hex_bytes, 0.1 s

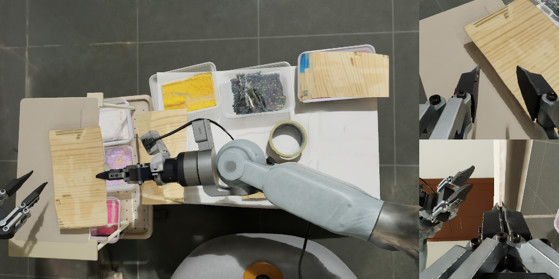R -330 681 -66, -99 5 -10, 5 100 0, 2. L -448 641 -74, 37 67 64, 87 0 -50, 36. Camera 910, -15 99 1, 99 15 0

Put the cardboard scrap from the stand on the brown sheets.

8027FC807800800800FFF8008008008008008009A9
